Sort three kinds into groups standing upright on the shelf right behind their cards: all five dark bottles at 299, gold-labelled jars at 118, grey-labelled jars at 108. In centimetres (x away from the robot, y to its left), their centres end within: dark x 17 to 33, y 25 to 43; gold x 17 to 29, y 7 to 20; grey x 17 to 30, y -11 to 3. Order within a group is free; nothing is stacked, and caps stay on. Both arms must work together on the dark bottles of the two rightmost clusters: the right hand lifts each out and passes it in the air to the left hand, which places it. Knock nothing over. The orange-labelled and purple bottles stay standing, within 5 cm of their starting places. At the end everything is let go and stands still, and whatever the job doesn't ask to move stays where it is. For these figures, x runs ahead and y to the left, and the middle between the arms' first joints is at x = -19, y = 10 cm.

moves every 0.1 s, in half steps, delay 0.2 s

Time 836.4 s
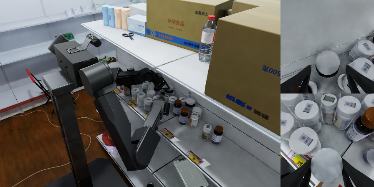C534 R529699499516574565597500476052e499673393 L542687548577561520526500403065e439675568

R500480500500500500513 L524530511
R500458500 L521540515
R507438510504508498500 L509540514
R519424519509516494500 L503534510
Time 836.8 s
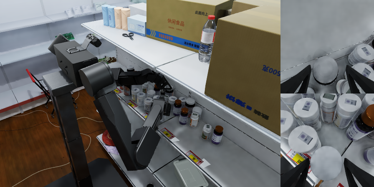C534 R529699498515576564597501476064e499673394 L546688548579559520525499403065e440675567

R534430525513524492500 L499524504
R543442526513530492500 L498520503
R555456523512534494500 L498516503
R562460523512536494500 L498516503
